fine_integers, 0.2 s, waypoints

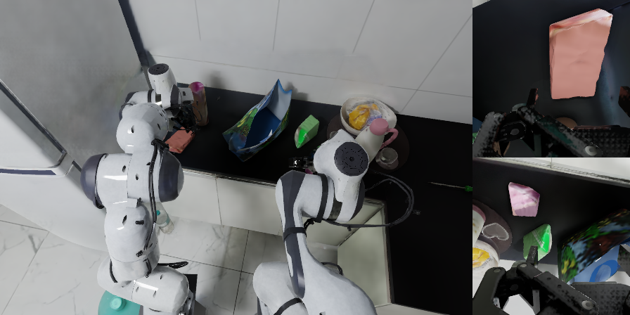R 349 -266 312, 49 0 -87, -3 100 -1, 88. L 642 221 109, 7 -2 -100, 49 87 2, 87. Camera -121 -50 1087, 53 2 -85, 2 -100 -1
34865,-26646,31176,-421,26242,-55,8780,64167,22140,10935,7844,29686,19,8732

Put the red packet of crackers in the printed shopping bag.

34865,-26646,31176,-421,26242,-55,8780,65669,21806,9843,8096,29743,-36,8732
